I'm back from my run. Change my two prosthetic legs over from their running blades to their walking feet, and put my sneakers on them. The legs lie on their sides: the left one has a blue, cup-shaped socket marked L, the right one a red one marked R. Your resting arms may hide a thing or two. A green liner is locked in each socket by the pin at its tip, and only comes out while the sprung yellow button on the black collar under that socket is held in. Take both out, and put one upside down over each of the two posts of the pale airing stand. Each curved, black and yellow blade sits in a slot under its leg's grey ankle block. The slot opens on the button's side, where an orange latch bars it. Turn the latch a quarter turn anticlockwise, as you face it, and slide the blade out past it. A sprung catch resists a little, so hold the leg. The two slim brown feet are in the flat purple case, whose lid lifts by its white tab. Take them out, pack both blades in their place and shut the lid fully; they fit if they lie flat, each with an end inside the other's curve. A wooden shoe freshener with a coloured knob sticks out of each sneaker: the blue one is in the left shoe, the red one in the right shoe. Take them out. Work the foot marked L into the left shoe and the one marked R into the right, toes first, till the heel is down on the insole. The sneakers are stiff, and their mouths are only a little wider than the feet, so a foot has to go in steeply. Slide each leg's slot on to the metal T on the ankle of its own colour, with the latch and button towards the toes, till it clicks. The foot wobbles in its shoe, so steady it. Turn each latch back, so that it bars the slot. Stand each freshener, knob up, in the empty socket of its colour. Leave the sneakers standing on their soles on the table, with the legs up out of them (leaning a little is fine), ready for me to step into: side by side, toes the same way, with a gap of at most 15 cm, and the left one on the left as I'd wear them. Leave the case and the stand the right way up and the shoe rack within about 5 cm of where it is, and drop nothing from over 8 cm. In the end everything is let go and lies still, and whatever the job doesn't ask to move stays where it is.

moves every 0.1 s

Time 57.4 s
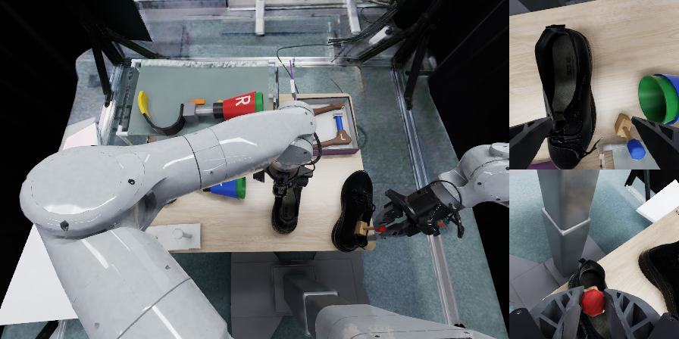C571 R579657258451579463424482563022e663567239 L515663292499600491401500517077e452570260

R494476505501498494490 L485500499
R487486515500499496490e490499517 L495500500
R480488523497502494490e481500530
R479489523498501495490
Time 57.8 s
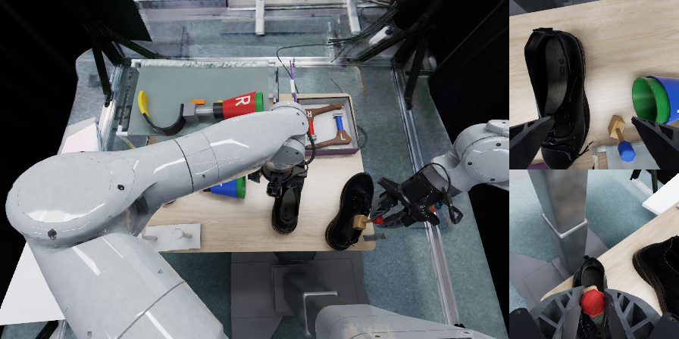C571 R574651264458582460423491563022e659565246 L513663291499600491401500517077e450569259

R481501524499501498490
R480511527498503501490
R481519530498504501490
R489522524500504499490
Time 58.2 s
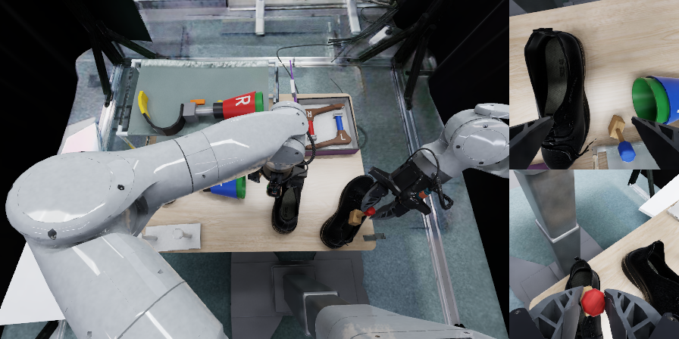C571 R567649270456580459424491564023e655564252 L513663291499600491401500517077e450569259

R500500500500500500490 L500500500
R500500500500500500490
R496502511502503501490
R497505508
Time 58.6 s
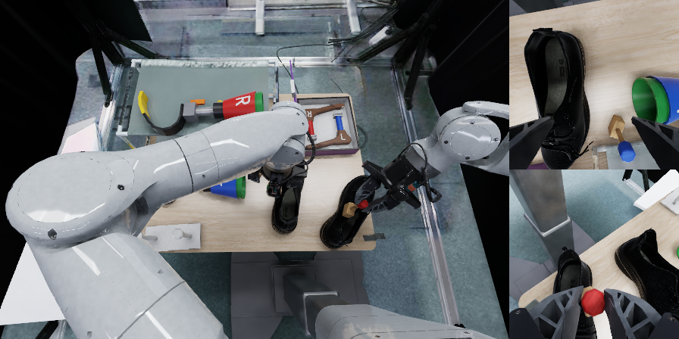C571 R567651272455580461425491566023e652565255 L513663291499600491401500517077e450569259

hold
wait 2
R493506513500502499490
R487512525501504499490
R485514527501504499490
